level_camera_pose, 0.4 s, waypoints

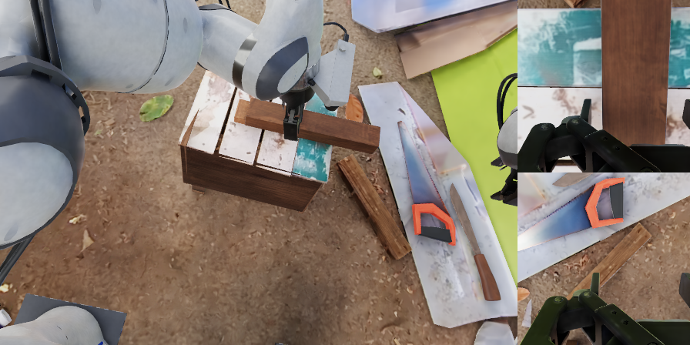R 625 610 218, 19 98 -7, -27 -2 -96, 76. L 214 691 356, 28 95 -13, -23 -7 -97, 85. Camera 732, 17 93 32, 98 -18 0
R656652304519598493473498404076 L554673339528595487477493403085

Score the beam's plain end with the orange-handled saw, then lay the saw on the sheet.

R682681295521597492476498403075 L553673340527596490478496403085
